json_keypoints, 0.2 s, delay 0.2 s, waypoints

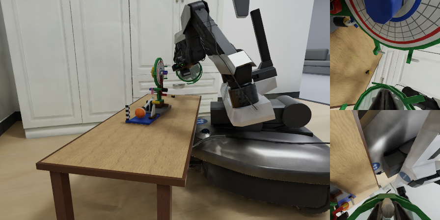R 181 -262 467, -30 86 -40, -84 -4 53, 14. L 261 -132 522, 49 -81 -31, 37 -13 92, 0. Camera 76 1048 600, 21 -95 -25, -98 -21 0
{"right": {"points": [217.5, -365.7, 515.6, 195.8, -261.3, 458.0, 167.0, -262.8, 476.2]}, "left": {"points": [202.1, -34.7, 560.0, 264.6, -133.6, 531.4, 257.2, -130.9, 513.0]}}

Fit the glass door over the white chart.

{"right": {"points": [201.9, -360.6, 519.6, 174.6, -254.0, 470.7, 161.5, -252.3, 485.7]}, "left": {"points": [202.7, -34.6, 559.2, 265.1, -133.6, 530.8, 257.7, -131.0, 512.5]}}
